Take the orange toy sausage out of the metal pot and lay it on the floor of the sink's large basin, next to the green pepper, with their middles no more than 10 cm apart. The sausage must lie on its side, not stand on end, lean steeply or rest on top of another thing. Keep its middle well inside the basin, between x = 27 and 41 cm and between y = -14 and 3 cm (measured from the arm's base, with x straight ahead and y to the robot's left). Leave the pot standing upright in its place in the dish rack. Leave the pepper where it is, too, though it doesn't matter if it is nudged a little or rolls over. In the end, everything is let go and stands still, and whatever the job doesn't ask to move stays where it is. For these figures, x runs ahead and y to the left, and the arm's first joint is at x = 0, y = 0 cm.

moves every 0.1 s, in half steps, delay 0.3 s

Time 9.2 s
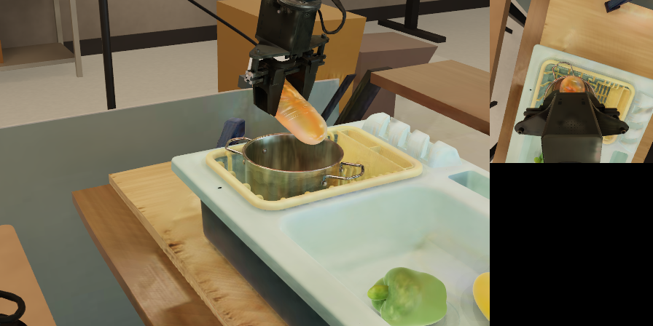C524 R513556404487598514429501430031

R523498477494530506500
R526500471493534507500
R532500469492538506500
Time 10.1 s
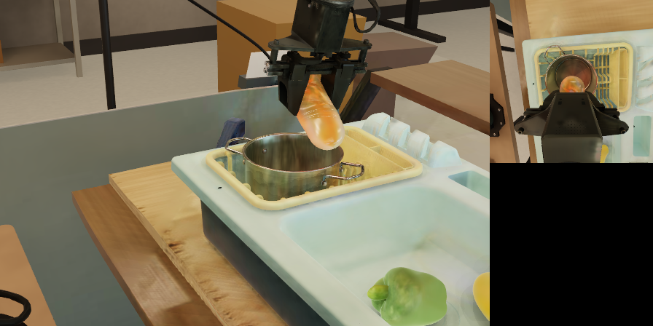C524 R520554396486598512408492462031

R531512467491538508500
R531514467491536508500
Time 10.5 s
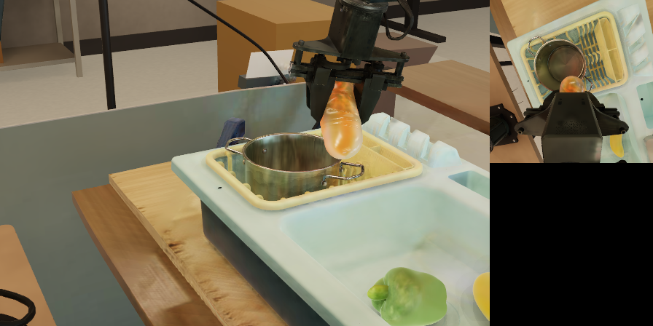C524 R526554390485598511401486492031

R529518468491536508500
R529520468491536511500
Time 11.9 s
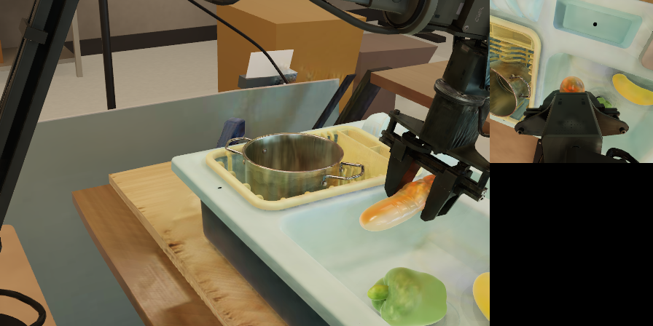C524 R540569375478597508436479574032

R501534497497522507500
R499534498497520507500
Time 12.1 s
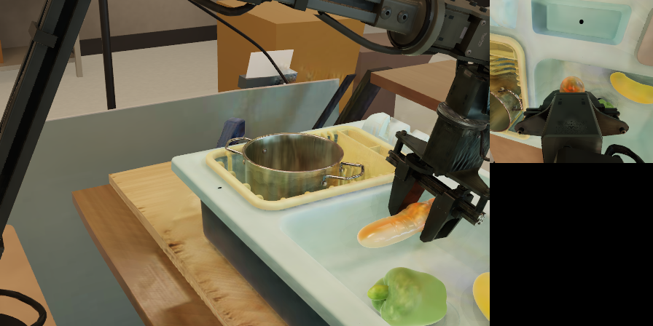C524 R540573375477597508444480581032

R499532498499516506500
R498520501502510503500
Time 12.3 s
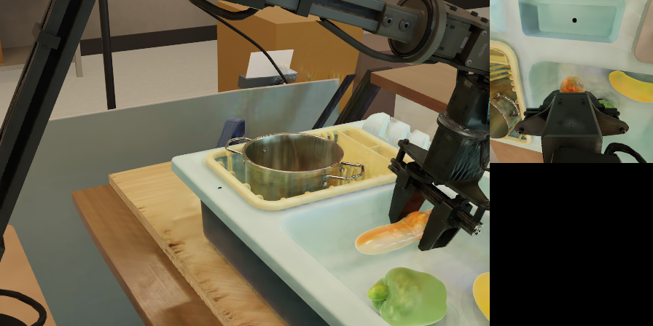C524 R540575375477597508452482585032

R497520499503506505500
R500524500
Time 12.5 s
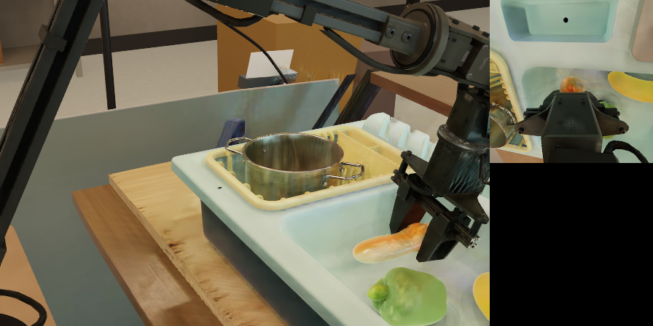C524 R540577374476597508455482588032

R499526498
R498526501
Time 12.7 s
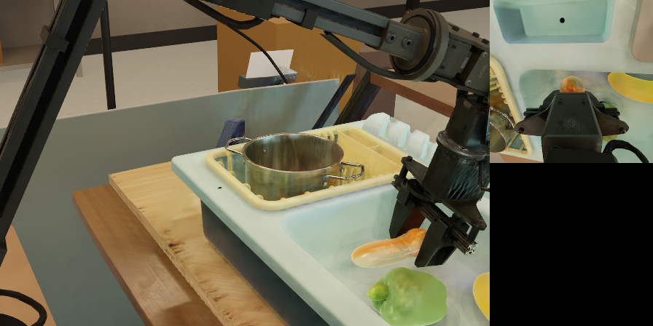C524 R540578375476597508457482589032

R497520499
R497514499
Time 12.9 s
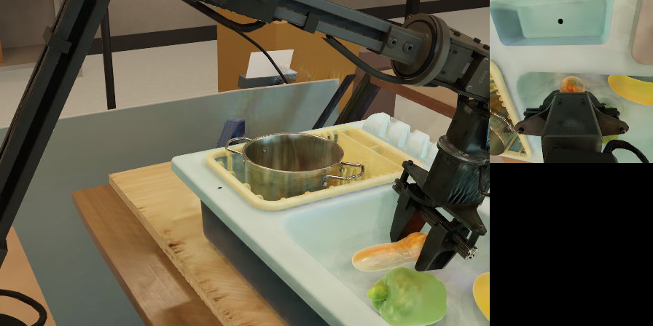C524 R540580374476597508458482589032

R498510501
R498510501
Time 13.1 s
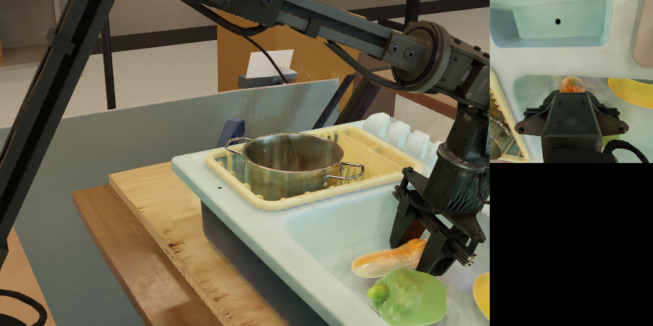C524 R540581374476597508458482589032

R498510501
R498510501
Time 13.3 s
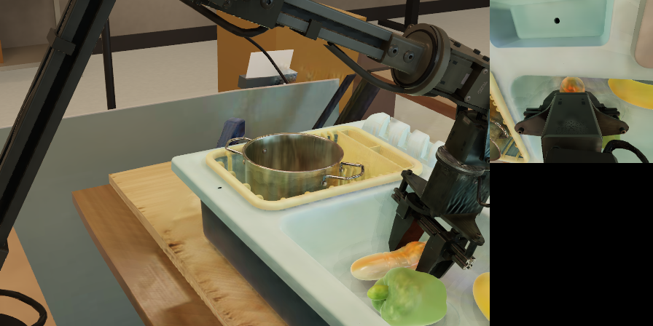C524 R540581374476597508458482589032

R499508498
R497504499
hold
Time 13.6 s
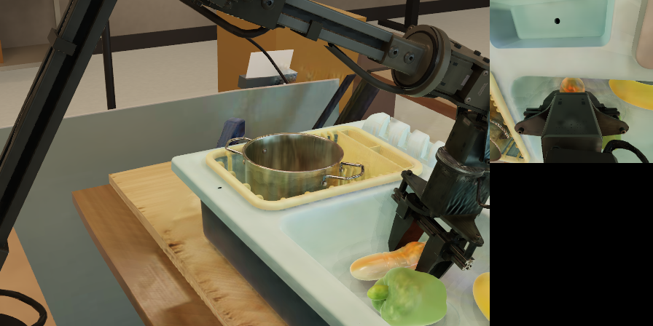C524 R540582375475596509459481589032

hold
R500502500498500501521
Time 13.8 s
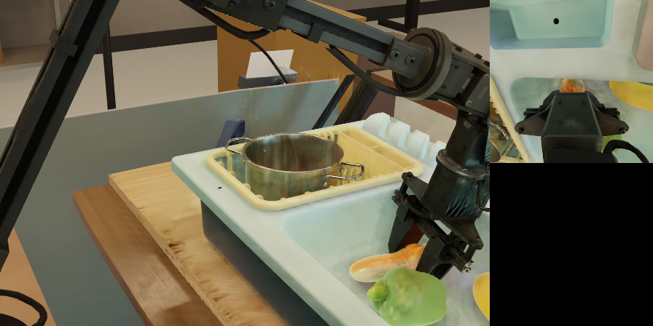C524 R540582375475596510459481589032

R500500500498500501521
R501494497498498501513
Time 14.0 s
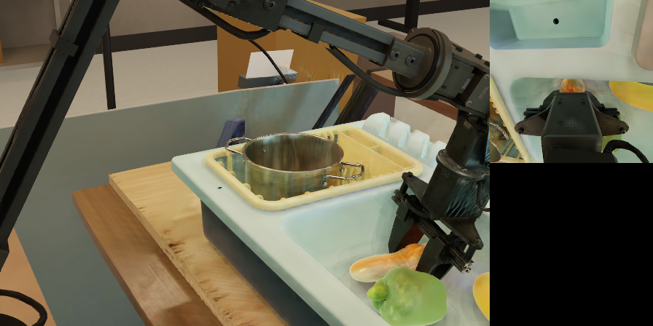C524 R540582375475596510459480589032

R504490495
R506472494
